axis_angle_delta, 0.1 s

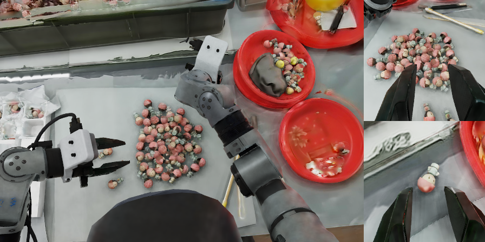R 406 -126 15, 53 -38 -76, -57 -82 1, 31. L 228 86 109, 7 -88 -46, -100 -8 1, 31. Camera 98 -4 675, 29 -5 -95, -17 -99 0

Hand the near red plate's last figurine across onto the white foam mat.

right position: 0.4 0.0 0.1; rotation: -0.56 -0.69 0.46 1.1; gripper: 3.1
left position: 0.0 0.0 0.0; rotation: 0.11 -0.53 0.84 0.1; gripper: 3.2
